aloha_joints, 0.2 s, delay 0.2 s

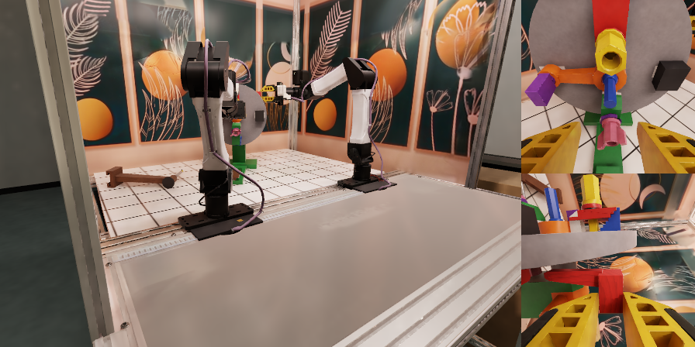R joints 6 93 68 22 -64 -88, 417 -122 334, 37 93 -2, 6 0 100, 19. L joints -35 69 45 9 -1 -2, 331 72 262, 80 -55 -26, -56 -83 2, 48. Camera -667 608 328, 80 -54 -26, -55 -83 0
[-0.619, 1.197, 0.781, 0.155, -0.013, -0.030, 0.51, 0.104, 1.614, 1.194, 0.392, -1.113, -1.533, 0.20]

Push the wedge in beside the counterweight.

[-0.619, 1.197, 0.781, 0.155, -0.013, -0.030, 0.52, 0.106, 1.610, 1.136, 0.488, -1.142, -1.558, 0.07]
